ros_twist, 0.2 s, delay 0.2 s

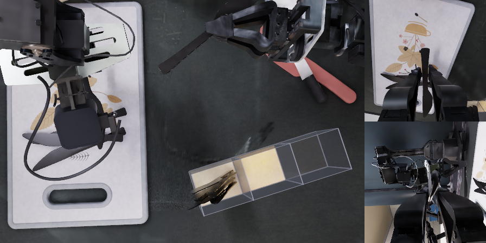R 30 -50 221, 13 99 0, -1 0 -100, 6. L 11 132 115, 1 3 -100, 25 -97 -2, 10. Camera -116 -2 709, 7 -2 -100, 0 -100 2

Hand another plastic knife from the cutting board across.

right_twist: {linear: {x: 0.000, y: 0.000, z: 0.000}, angular: {x: 0.00, y: 0.00, z: 0.00}}
right_gripper: {position: 0.000}
left_twist: {linear: {x: 0.004, y: -0.008, z: 0.042}, angular: {x: -0.02, y: 0.01, z: 0.72}}
left_gripper: {position: 0.002}
